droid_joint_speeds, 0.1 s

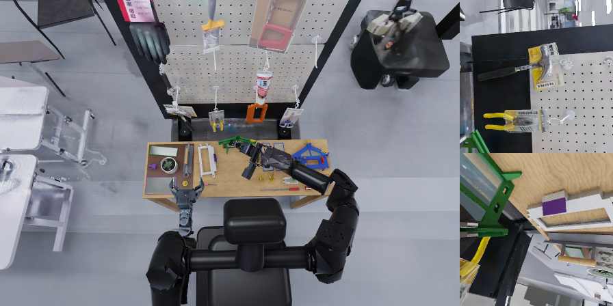R joints -45 -35 77 -86 54 -6 7, 502 24 189, 51 75 -43, 1 50 87, 5. L joints 49 6 -1 -132 1 -6 6, 325 231 281, 100 1 -8, 1 -100 -4, 107. Camera 63 48 1354, 32 -1 -95, -3 -100 0

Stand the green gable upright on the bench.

[0.00, 0.00, 0.00, 0.00, 0.02, 0.01, -0.04, 0.74, 0.00, 0.00, 0.00, 0.00, 0.00, 0.00, 0.00, 0.00]
